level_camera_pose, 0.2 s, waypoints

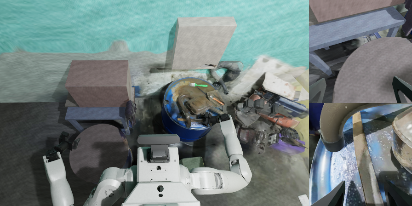R 433 1372 614, -79 58 17, 20 -1 98, 52. L -563 1245 411, 27 57 77, 94 0 -33, 89. Camera 1438, 2 87 50, 100 -2 0
R608843403421558517520499598052 L359811353527557577594500467089

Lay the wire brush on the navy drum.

R606847404420557517520498598054 L359811353528557577594500467089
